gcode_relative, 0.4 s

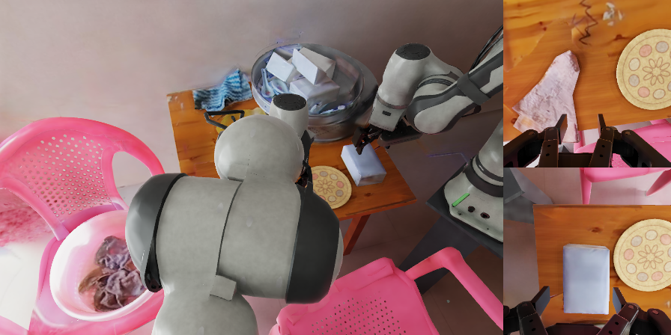R 277 -337 108, 0 0 -100, 45 89 0, 87. L 348 -34 88, -2 -3 -100, -58 -82 4, 47. Camera -9 397 947, 45 -40 -80, -66 -75 0

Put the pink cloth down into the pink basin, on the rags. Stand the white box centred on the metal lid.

T1 G91 G1 X1.0 Y0.5 Z1.0 A-0.1 B-0.1 C0.1 S87.7
T2 G91 G1 X-0.4 Y2.1 Z-1.1 A1.3 B-0.8 C0.0 S44.5
